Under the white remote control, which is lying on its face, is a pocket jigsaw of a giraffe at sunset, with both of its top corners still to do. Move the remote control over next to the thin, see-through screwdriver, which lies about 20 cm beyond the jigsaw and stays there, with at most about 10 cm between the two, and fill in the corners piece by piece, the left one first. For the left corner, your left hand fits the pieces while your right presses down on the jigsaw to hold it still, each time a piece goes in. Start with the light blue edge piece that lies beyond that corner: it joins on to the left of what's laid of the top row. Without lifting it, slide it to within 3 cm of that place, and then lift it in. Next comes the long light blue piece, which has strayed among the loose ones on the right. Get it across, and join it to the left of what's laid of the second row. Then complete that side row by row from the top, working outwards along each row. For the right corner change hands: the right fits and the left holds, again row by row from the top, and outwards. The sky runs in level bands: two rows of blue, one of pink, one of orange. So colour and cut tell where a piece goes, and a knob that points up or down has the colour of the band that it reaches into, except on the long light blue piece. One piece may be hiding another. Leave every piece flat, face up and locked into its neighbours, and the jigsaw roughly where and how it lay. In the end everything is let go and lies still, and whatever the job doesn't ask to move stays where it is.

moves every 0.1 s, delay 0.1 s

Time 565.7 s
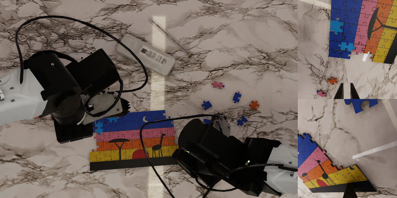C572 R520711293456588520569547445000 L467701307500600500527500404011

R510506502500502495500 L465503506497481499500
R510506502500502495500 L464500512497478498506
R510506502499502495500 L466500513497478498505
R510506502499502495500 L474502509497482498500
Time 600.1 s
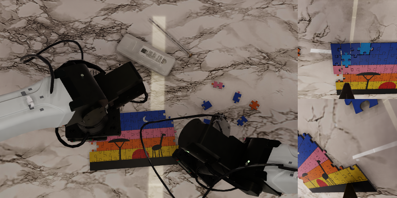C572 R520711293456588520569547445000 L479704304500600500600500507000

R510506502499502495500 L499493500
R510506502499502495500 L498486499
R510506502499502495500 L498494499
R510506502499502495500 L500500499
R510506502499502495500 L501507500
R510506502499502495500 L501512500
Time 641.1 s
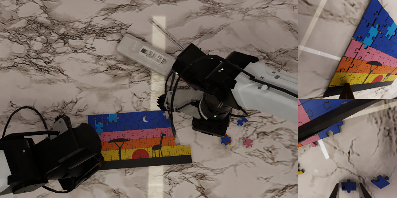C572 R536713311498600496525504597027 L481711291543588518573454551000

R501501499 L495506498498500503500
R501501500 L494506498498500503500
R501501500 L494506498498500503500
R501502499 L494506498498500503500
R501502500 L494506498498500503500
R501502500 L494506498498500503500
R501501500 L494506498498500503500
R501501500 L494506498498500503500
R501501499 L494506498498500503500
R501502500 L494506498498500503500
R501500500500500500495 L494506498498500503500
R500499500500500500495 L494506498498500503500
R500499499499500500495 L494506498498500503500
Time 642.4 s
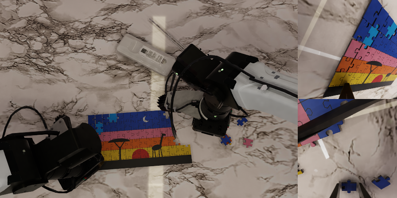C572 R536713311498600497525504597023 L481711291543588519573454551000

R500499499499500499495 L494506498498500503500
R500497499499500500495 L494506498498500503500
R500494498499500500495 L494506498498500503500
R500494498499500500495 L494506498498500503500
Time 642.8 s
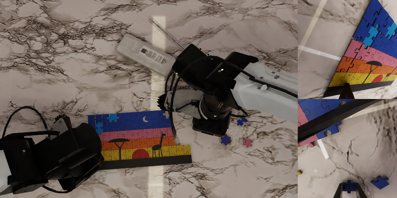C572 R536713311498600497525503597018 L481711291543588519573454551000

R500494498499500500495 L494506498498500503500
R500494498499500500495 L494506498498500503500
R500494498499500500508 L495506498498500503500
R500483499 L494506498498500503500
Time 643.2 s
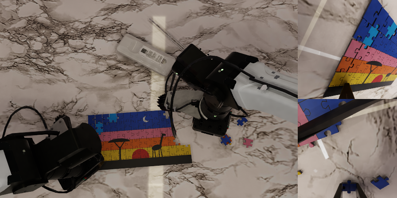C572 R536713311498600497525503597018 L481711291543588519573454551000

R499472499 L494506498498500503500
R490463503499497500500 L494506498498500503500
R478456510501495502500 L494506498498500503500
R465463515502491503500 L494506498498500503500
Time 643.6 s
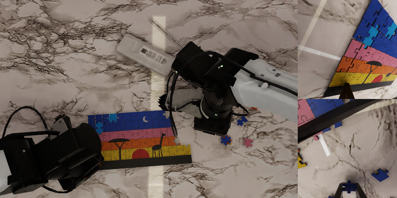C572 R535707312499600496525504597018 L481711291543588519573454551000

R460478512500488501500 L494506498498500503500
R466494507498487498500 L494506498498500503500
R469499502497485497500 L494506498498500503500
R471496499498485499500 L494506498498500503500
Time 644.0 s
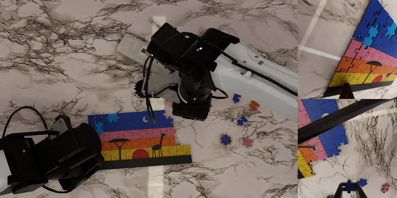C572 R523703316499600496516504599018 L481711291543588519573454551000

R477491499499487500500 L494506498498500503500
R483498497500487501500 L494506498498500503500
R490505495500487500500 L494506498498500503500
R492510496500487500500 L494506498498500503500
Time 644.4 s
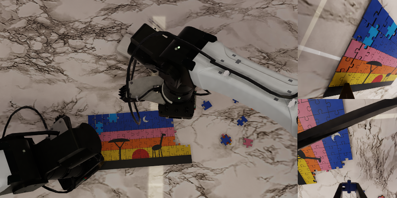C572 R518703316500600496506504600018 L481711291543588519573454551000

R493512498500488501500 L494506498498500503500
R494512500500490501500 L494506498498500503500
R495511502501491502500 L494506498498500503500
R496512502500492501500 L494506498498500503500
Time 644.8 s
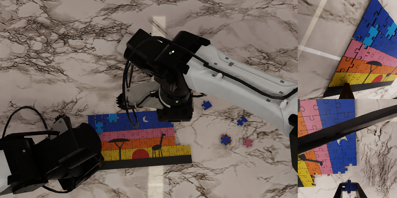C572 R517706315500600495498505600018 L481711291543588519573454551000

R498510501500493501500 L494506498498500503500
R498511502500495501500 L494506498498500503500
R499510502500496501500 L494506498498500503500
R499509502500497501500 L494506498498500503500
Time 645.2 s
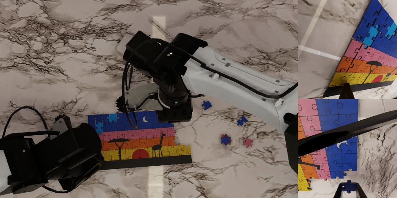C572 R516708316500600495495505600018 L481711291543588519573454551000

R499507501500497501500 L494506498498500503500
R499505501 L494506498498500503500
R500504501 L494506498498500503500
R500503501 L494506498498500503500
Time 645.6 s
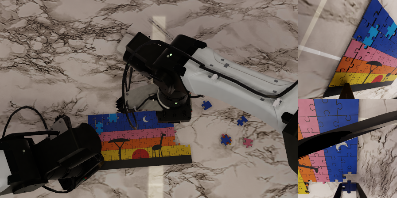C572 R516709316500600495494505600018 L481711291543588519573454551000

R500503501 L494506498498500503500
R500503501 L494506498498500503500
R499502501 L494506498498500503500
L494506498498500503500
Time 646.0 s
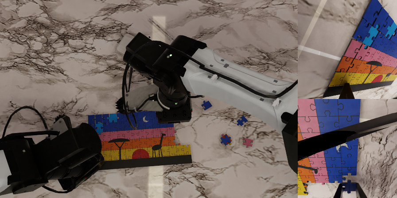C572 R516710316500600496492504600018 L481711291543588519573454551000

L494506498498500503500
L494506498498500503500
L494506498498500503500
L494506498498500503500
L494506498498500503500
R500501500 L494506498498500503500
R500503501 L494506498498500503500
R500504501 L494506498498500503500
R500505501 L494506498498500503500
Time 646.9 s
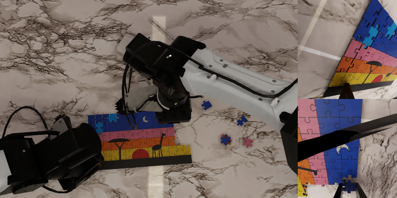C572 R516711316500600495491505600018 L481711291543588519573454551000

R500504500 L494506498498500503500
R500504500 L494506498498500503500
R500503500 L494506498498500503500
R500502500 L494506498498500503500
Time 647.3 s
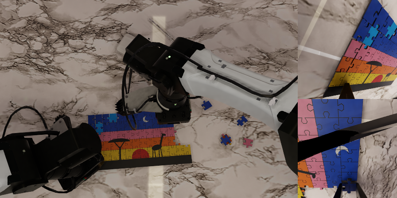C572 R516712316500600495491505600018 L481711291543588519573454551000

L494506498498500503500
L494506498498500503500
L494506498498500503500
L494506498498500503500
L494506498498500503500
L494506498498500503500
L494506498498500503500
L494506498498500503500
L494506498498500503500
L494506498498500503500
L494506498498500503500
L494506498498500503500
L494506498498500503500
R500498500500500500514 L494506498498500503500
R500496500500500499510 L494506498498500503500
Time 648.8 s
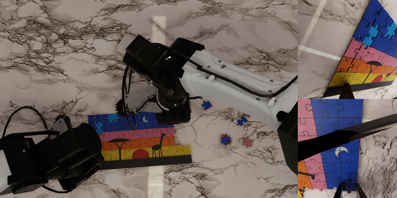C572 R516712316500600495491505600021 L481711291543588519573454551000

R500496500500500500506 L494506498498500503500
R500497500 L494506498498500503500
R500485501 L494506498498500503500
R500475500 L494506498498500503500
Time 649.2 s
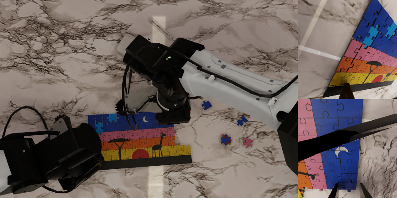C572 R516712316500600495491505600028 L481711291543588519573454551000

R501466499 L494506498498500503500
R500457500 L494506498498500503500
R499459501 L494506498498500503500
R500461500502500502500 L494506498498500503500
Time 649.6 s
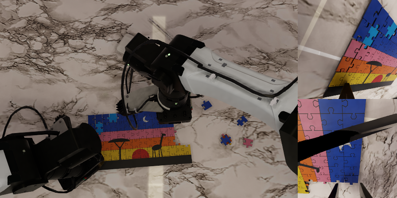C572 R517709315502600493492507599028 L481711291543588519573454551000

R498469502503500503500 L494506498498500503500
R495475504503500503500 L494506498498500503500
R493479506504500504500 L494506498498500503500
R493482506504500504500 L494506498498500503500
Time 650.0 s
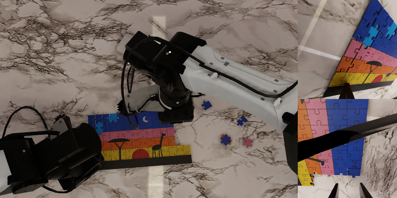C572 R517707315503600493492508599028 L481711291543588519573454551000

R493486506504500504500 L494506498498500503500
R493489507504500504500 L494506498498500503500
R494489506503500504500 L494506498498500503500
R494489506503500503500 L494506498498500503500
R495489505503500503500 L494506498498500503500
R495489504503500503500 L494506498498500503500
R495489504503500503500 L494506498498500503500
R496489504502500503500 L494506498498500503500
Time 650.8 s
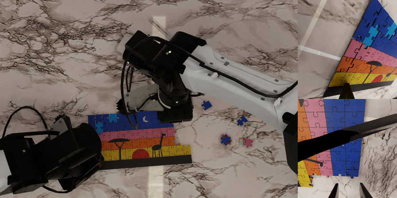C572 R517708315502600493492507599028 L481711291543588519573454551000

R496489504502500502500 L494506498498500503500
R496489504502500502500 L494506498498500503500
R496489503502500502500 L494506498498500503500
R497490503 L494506498498500503500
R498492502 L494506498498500503500
R499493502 L494506498498500503500
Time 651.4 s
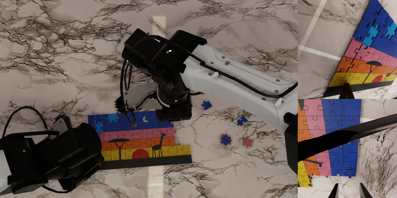C572 R516706316501600495491505599028 L481711291543588519573454551000

R499495501 L494506498498500503500
L494506498498500503500
R502501499 L494506498498500503500
R502501499 L494506498498500503500
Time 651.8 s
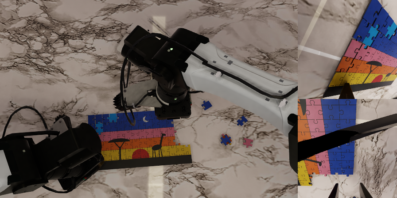C572 R515705316499600496491504600028 L481711291543588519573454551000

R502501499 L494506498498500503500
R501501499 L494506498498500503500
L494506498498500503500
L494506498498500503500
L494506498498500503500
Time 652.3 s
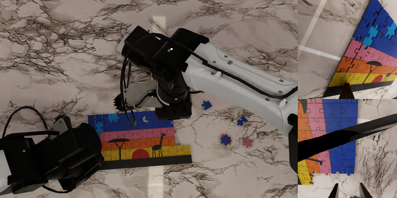C572 R515704316500600495491505600028 L481711291543588519573454551000

R509496499500505500500 L494506498498500503500
R518491498500509500500 L494506498498500503500
R532492494501515500500 L494506498498500503500
R545496491500520499500 L494506498498500503500
R541504492500519499500 L494506498498500503500
R539508496501520500500 L494506498498500503500
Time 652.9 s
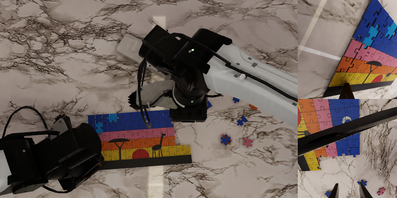C572 R526699313500600495505505600028 L481711291543588519573454551000

R538511497501521500500 L494506498498500503500
R537512496501519500500 L494506498498500503500
R539509496501520500500 L494506498498500503500
R539508494502521500500 L494506498498500503500
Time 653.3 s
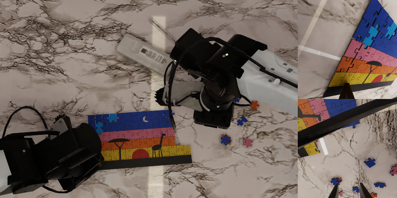C572 R537699311499600496522504597028 L481711291543588519573454551000

R536510493501519499500 L494506498498500503500
R535510495501521499505 L494506498498500503500
R533510499501523499505 L494506498498500503500
R526512500501519499500 L494506498498500503500
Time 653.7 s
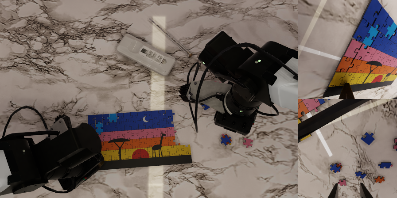C572 R548699309498600497540503592032 L481711291543588519573454551000

R521518503501519498500 L494506498498500503500
R514523505501517498500 L494506498498500503500
R514528506500518498500 L494506498498500503500
R512525505499514498500 L494506498498500503500
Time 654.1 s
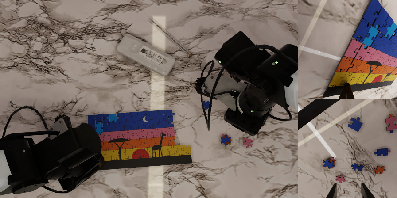C572 R552701310497600499554502584033 L481711291543588519573454551000

R510525504499514498500 L494506498498500503500
R509525502499513498500 L494506498498500503500
R510528500498514497500 L494506498498500503500
R511528499498514497500 L494506498498500503500
